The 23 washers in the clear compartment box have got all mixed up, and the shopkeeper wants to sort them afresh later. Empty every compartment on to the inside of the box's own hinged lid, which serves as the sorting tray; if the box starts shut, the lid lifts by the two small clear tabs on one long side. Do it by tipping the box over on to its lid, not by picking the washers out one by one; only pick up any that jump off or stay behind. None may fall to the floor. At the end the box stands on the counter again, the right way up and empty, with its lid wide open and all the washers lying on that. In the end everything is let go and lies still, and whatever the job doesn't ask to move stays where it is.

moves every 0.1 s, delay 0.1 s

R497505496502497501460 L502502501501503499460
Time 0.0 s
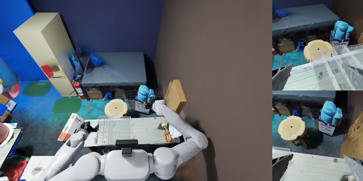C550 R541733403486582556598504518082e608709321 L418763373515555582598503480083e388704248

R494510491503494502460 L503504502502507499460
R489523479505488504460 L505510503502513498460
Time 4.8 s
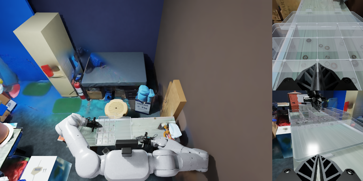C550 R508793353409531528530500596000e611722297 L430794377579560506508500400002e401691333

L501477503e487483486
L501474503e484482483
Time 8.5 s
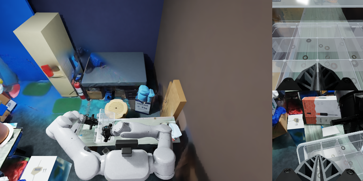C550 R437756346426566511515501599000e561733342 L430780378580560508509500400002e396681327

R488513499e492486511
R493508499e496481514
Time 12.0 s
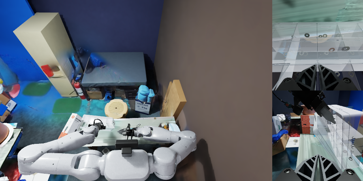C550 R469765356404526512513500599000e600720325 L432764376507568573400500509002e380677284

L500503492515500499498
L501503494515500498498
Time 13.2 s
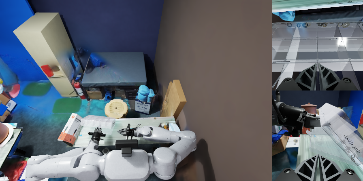C550 R469765356404526512513500599000e600720325 L432764371509519598400500509002e379699277

L501498500
L501498501
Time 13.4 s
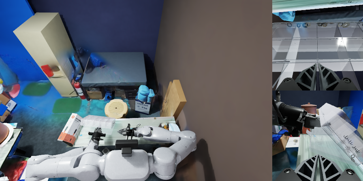C550 R469765356404526512513500599000e600720325 L432764371509518598400499509002e379699277

L501498501
hold
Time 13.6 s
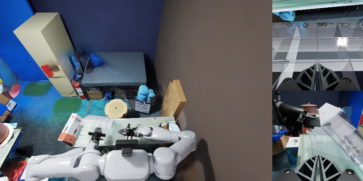C550 R469765356404526512513500599000e600720325 L432763371509518598400500509002e379699277

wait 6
R494501501
R488501503
R479501504
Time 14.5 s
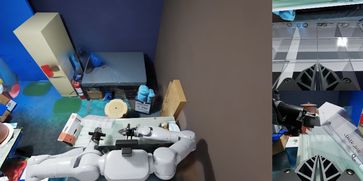C550 R468766357404527513513499599000e599721326 L432763371509518598400500509002e379699277

R473502506
R470502505
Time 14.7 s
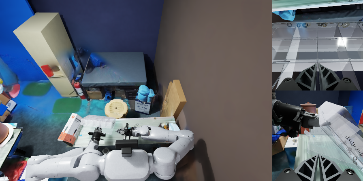C550 R464766358404527513513499599000e596722328 L432763371509518598400500509002e379699277

R469502504
R474508499
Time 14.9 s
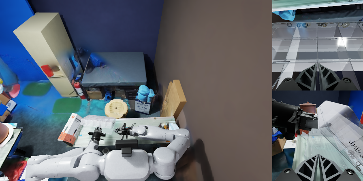C550 R460767359404527513513499599000e593724330 L432763371509518598400500509002e379699277

R478514494
R487522490
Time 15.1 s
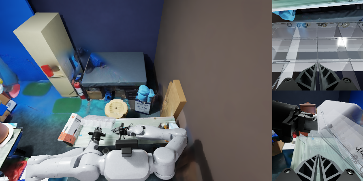C550 R454769359404526513513499599000e588727333 L432763371509518598400500509002e379699277

R494526488
R498530490
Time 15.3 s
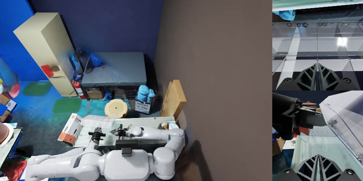C550 R452773357404526513513499599000e585730333 L432763371509518598400500509002e379699277

R498530492
R499528495
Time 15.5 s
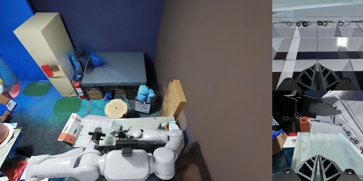C550 R452779356404526513513499599000e584732332 L432763371509518598400500509002e379699277

R499526496
R499521497
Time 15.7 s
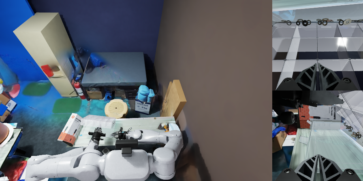C550 R452783356404526513513499599000e582733332 L432763371509518598400500509002e379699277

R498517498
R498511498
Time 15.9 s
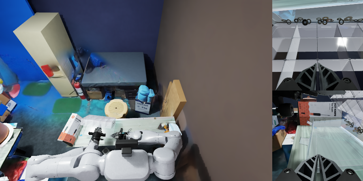C550 R452788356404526513513499599000e581735331 L432763371509518598400500509002e379699277

R499507498
R499503497
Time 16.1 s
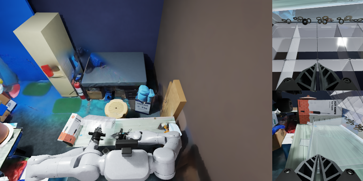C550 R452790356404526513513499599000e580736331 L432763371509518598400500509002e379699277

R499502498
R499501498
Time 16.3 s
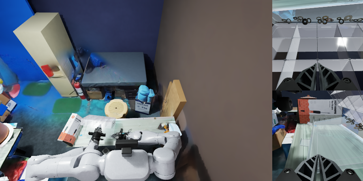C550 R452791356404526513513499599000e580736331 L432763371509518598400500509002e379699277

R499500498
R499500497
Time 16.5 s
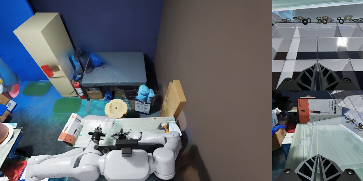C550 R452791356404526513513499599000e580736331 L432763371509518598400500509002e379699277

R499500497
R499500498
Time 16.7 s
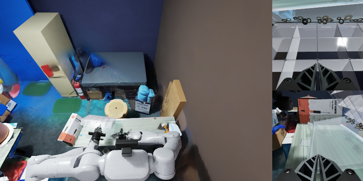C550 R452791355404526513513499599000e580736331 L432763371509518598400500509002e379699277

hold
hold
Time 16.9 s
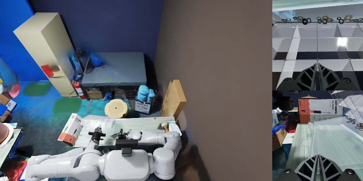C550 R452791355404526512513500599000e580736331 L432763371509518598400500509002e379699277

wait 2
L500498502498500500498
L500497503495500500498
R502500501 L503492508489499502498
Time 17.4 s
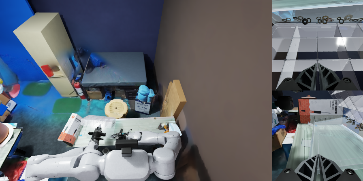C550 R452791355404526512513500599000e580736331 L432763372508520598400501508002e379697278

R505500501 L505490513485498503498
R511500503499501499500 L511484518483498502498
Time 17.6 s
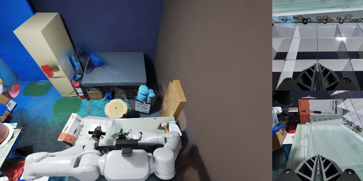C550 R452791355404526512513500599000e580736331 L431764373506528596400500507002e379694279

R516501505 L513484520481496501498
R522501507500502497500 L517482522483493500498
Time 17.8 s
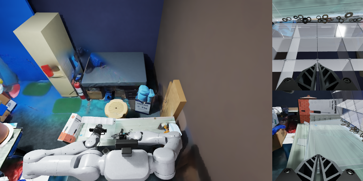C550 R454791355404526513513500599000e582736330 L433762376503546589400500503002e379692281

R525501509500503497500 L517483523484491499498
R528501511499503497500 L520487523484489496498
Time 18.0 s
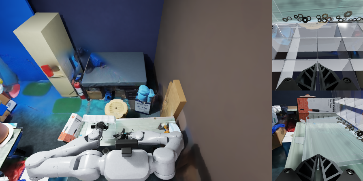C550 R458791356405528514514500599000e584734330 L435760379496559581400497497002e380704280

R531502512499503496500 L520487525485488496498e545589549
R533501515500503496500 L522491524486488495498
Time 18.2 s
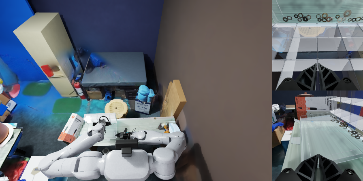C550 R463791358406530515516500599000e588732329 L437759383489569571401497488002e387723286

R534501516500503496500 L521493523486487495498
R533501518499504496500 L515496521485486495498e492416581
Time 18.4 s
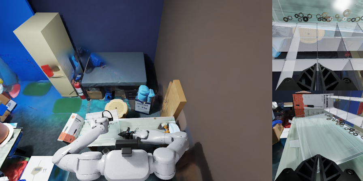C550 R470792361407533517518500598000e592729327 L443759387488577563402501479002e393729299

R533500519499504496500 L500497520482483498498e497406572
R532500520500504495500 L492498522480478498498e509420560
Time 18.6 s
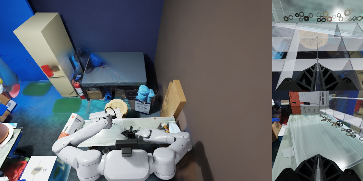C550 R476792364408535518520501598000e595727326 L448760389489583554403504474002e392719312

R532500521500504495500 L491497524480477497498e518436550
R530499522499504496500 L492497524482479495498e520459536
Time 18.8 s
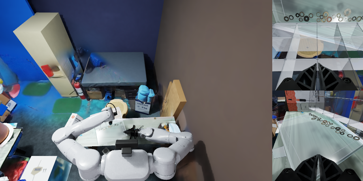C550 R480792366410538520522500598000e597725325 L448761390486589543407503464002e393709320

R530500524499504496500 L496502519485482492498
R530501526499505495500 L497509512484482490498
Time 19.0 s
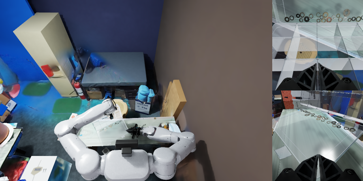C550 R487792371411541522524501597000e600722324 L446761396485596524415500447002e398699329

R529501526499505495500 L496512508484482488498e513493513
R525499526499504495500 L494513506485482487498
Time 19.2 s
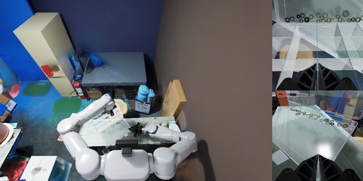C550 R493793375414544524527501596000e601720324 L446763397492599511423501436002e401698332

R523500526499504495500 L492515503486482487498
R520499526500504496500 L493518498486483485498
